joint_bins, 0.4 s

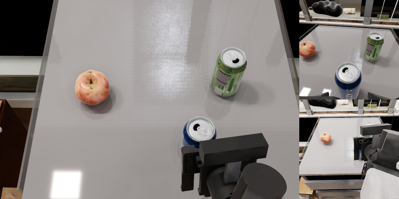R joints -25 87 43 18 -32 -13, 403 -99 117, 92 15 -36, 16 -99 -1, 74. Camera 150 6 756, 50 1 -86, 1 -100 0

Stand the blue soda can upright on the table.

128 128 128 128 128 128 255
